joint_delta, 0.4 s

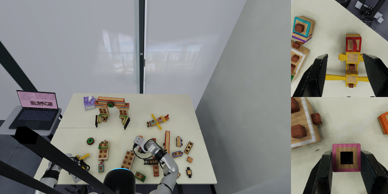R joints -67 -41 50 11 38 61 35, 339 -71 36, 24 40 -88, 86 -52 0, 31. L joints -78 105 -79 5 -2 -61 -68, 194 274 101, 0 -12 -99, -54 83 -10, 49. Camera -62 -68 1000, 68 -4 -73, -3 -100 2

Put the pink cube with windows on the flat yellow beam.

R460481419445577574517469 L520485500516403437561501
